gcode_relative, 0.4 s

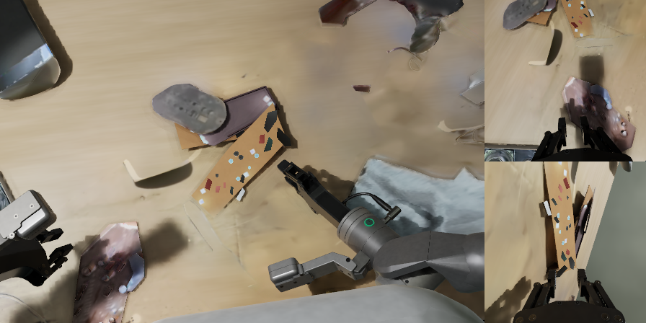R 333 -79 60, 74 47 -48, 35 33 88, 29. L 260 263 139, 28 -50 -82, -87 -49 0, 20. Camera 122 25 920, 27 -4 -96, -14 -99 0

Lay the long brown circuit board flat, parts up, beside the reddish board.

T1 G91 G1 X3.7 Y10.0 Z-4.8 A-1.8 B-3.2 C1.8 S29.2
T2 G91 G1 X0.0 Y0.0 Z0.0 A0.0 B0.0 C0.0 S20.2
